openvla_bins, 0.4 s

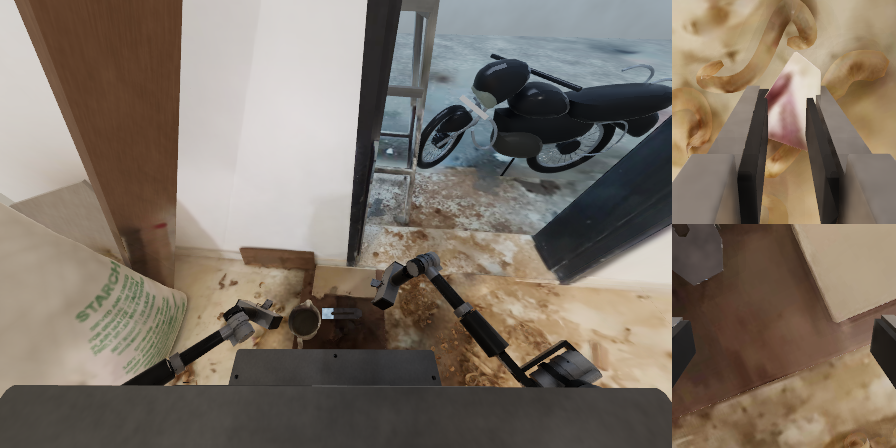R 161 280 909, -24 52 82, 43 -71 57, 60. L -264 368 930, 12 37 92, 92 31 -25, 11. Base. Camera 1020, 0 -63 -77

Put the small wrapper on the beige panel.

128 128 128 128 128 128 186 198 85 158 129 135 136 0 128 128 128
